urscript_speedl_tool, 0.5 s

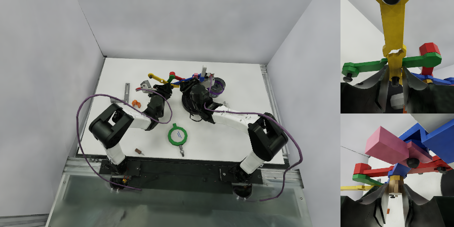R 73 733 560, -20 23 95, 69 72 -2, 22. L -19 751 572, 6 -1 100, 59 -81 -4, 20. Camera 930, 0 88 47, 100 0 0

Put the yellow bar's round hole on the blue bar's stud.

speedl(in_tool([-0.002, 0.003, 0.000, 0.00, -0.01, -0.01]), a=5) # right
rq_move(255) # right
speedl(in_tool([-0.002, -0.008, 0.000, -0.01, -0.01, -0.24]), a=5) # left
rq_move(255) # left
